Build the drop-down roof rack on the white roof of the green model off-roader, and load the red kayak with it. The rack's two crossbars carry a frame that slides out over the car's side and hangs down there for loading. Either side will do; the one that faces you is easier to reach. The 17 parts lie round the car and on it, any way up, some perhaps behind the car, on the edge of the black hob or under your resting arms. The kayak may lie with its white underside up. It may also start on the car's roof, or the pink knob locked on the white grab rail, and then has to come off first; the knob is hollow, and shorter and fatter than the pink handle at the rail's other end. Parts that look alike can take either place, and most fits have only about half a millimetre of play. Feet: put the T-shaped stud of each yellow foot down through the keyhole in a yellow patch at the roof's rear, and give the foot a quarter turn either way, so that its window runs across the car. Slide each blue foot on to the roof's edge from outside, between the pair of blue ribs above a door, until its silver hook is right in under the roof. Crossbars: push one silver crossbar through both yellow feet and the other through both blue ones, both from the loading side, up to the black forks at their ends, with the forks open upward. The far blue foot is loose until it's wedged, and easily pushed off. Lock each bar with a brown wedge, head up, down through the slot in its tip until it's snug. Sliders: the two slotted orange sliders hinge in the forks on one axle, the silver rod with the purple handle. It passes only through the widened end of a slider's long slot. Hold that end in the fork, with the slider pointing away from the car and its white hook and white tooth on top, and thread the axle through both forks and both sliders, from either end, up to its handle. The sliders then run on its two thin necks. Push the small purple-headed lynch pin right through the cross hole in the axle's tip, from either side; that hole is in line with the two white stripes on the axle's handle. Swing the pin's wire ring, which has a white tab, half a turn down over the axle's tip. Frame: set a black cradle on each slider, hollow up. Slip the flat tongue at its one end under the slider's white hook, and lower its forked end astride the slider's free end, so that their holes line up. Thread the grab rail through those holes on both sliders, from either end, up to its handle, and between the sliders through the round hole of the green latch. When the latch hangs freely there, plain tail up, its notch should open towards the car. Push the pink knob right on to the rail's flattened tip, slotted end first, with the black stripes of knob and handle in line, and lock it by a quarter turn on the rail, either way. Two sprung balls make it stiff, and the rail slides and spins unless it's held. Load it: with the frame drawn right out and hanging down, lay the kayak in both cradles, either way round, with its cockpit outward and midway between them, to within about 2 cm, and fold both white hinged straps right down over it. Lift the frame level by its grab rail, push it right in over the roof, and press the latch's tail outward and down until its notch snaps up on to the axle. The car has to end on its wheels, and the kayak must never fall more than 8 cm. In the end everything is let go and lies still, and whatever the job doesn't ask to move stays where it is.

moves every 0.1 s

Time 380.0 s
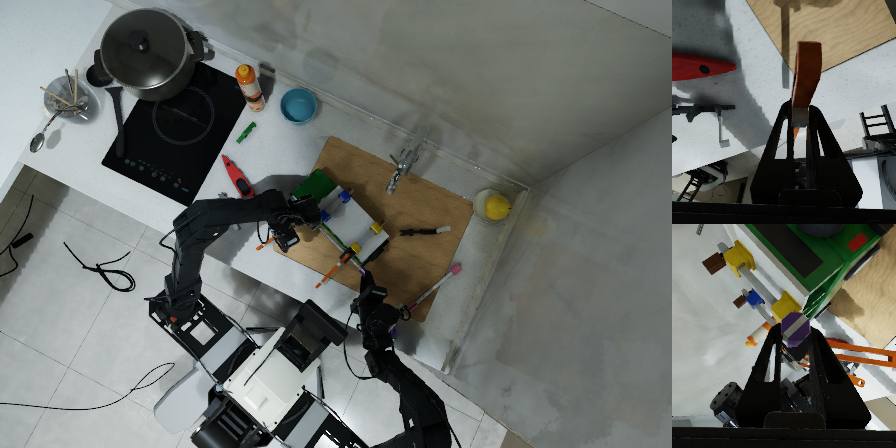C581 R521826269493552585452573451017 L465836297493600500552504414008

L509500479498483494493
L510503481498486495493
L509504485499490496493
L509504488500492496493
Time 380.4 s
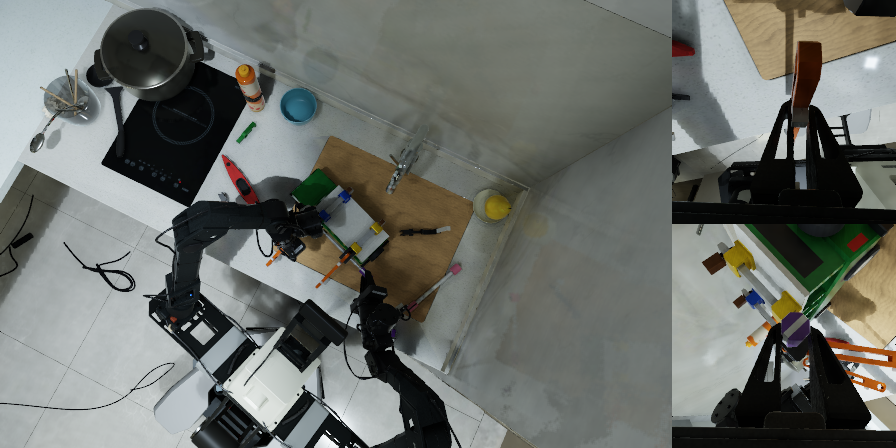C581 R521826269493552585452573451017 L468838290499600497569499428008

L507503490500493497493
L504501493500496498493
L505499498
L507498502500498499493
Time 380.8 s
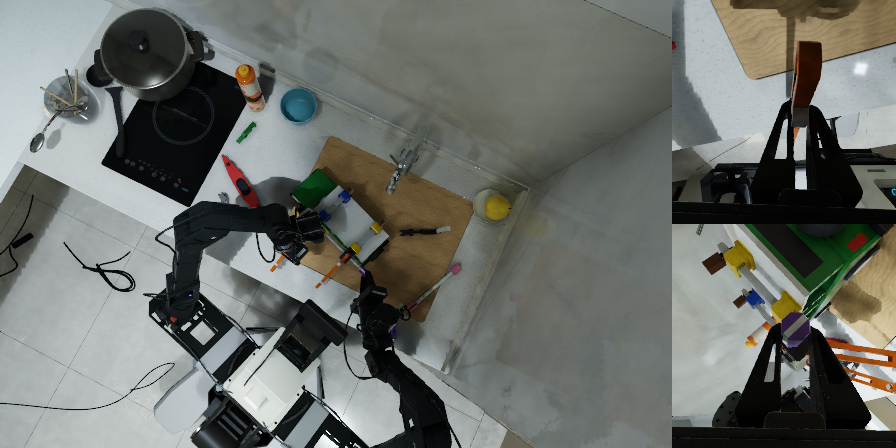C581 R521826269493552585452573451017 L471839287502600497573496432008

L508497503
L508497503499498500493
L507498503
L505499502
